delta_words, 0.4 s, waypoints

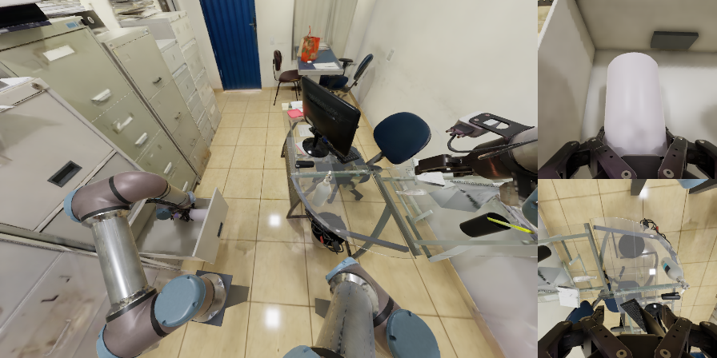R 433 339 257, 9 88 47, -99 1 16, 87. L -622 1065 461, 34 94 -2, -5 -1 -100, 81. Camera 771, -4 80 59, 100 5 0

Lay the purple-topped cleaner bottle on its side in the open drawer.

R open 1 L down 6 close 40
